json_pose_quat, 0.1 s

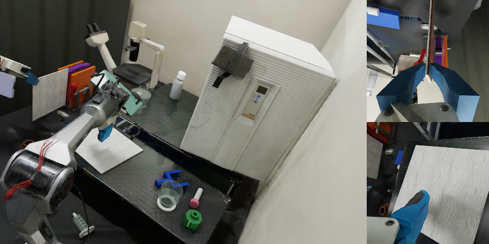R 348 -101 247, 46 47 -76, 10 -87 -48, 65. L 428 266 223, 76 -1 -65, -2 100 -4, 6. Camera -253 -536 786, 83 21 -51, 40 -87 29
{"right": {"position": [0.348, -0.101, 0.247], "rotation": [0.251, -0.937, 0.010, -0.242], "gripper": 0.065}, "left": {"position": [0.428, 0.266, 0.223], "rotation": [0.417, -0.017, 0.909, -0.016], "gripper": 0.006}}

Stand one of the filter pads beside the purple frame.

{"left": {"position": [0.443, 0.266, 0.228], "rotation": [0.425, -0.022, 0.905, -0.022], "gripper": 0.000}}
